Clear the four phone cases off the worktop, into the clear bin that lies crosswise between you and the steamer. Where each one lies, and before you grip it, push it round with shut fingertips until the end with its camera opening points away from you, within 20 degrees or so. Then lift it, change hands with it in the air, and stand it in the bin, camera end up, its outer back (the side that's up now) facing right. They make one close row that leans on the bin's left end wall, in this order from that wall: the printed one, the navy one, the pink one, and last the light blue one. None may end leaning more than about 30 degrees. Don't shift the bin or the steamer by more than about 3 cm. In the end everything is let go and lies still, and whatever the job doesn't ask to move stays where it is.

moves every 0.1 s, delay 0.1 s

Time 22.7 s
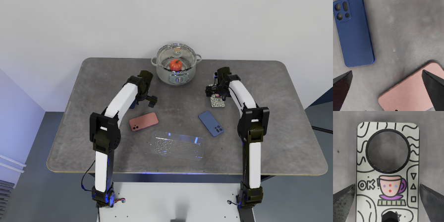C559 R569722409496595531600503504080 L471708387486594530592524468087

R477480495510486505490 L513484496503514495500
R476482489511483506490 L514484493503516494500
R472480485512480507490 L517479491503519493500
R469476488514479507490 L517477492504520493500
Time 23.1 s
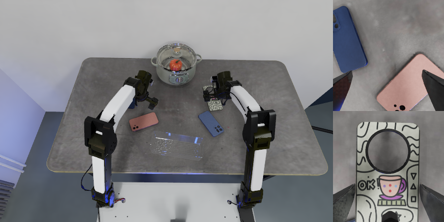C559 R561717403483591538597508523080 L475703383497594534586520453087

R470477487513479507490 L517479491503521493500
R471478486513479507490 L517480490503521493500
R471478486513479508490 L517480490503521492500
R470478486514479508490 L516480490504521492500
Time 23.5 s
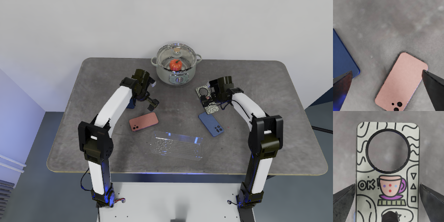C559 R551711395466584543588512546080 L480697379512593535574515434087

R470478486514479508490 L517479489504521492500
R470478485513479507490 L517479490504521493500
R471477484513479507490 L516479489503521493500
R471477483513479508490 L516478488503521493500
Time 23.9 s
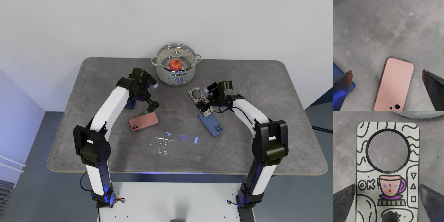C559 R541706388449575542573512567080 L484691374528591532556512418087

R471478483514479508490 L516477487503521492500
R471478482514479508490 L517477487503520492500
R470477481513478508490 L517477487503520492500
R470476481513478508490 L516477486503521492500
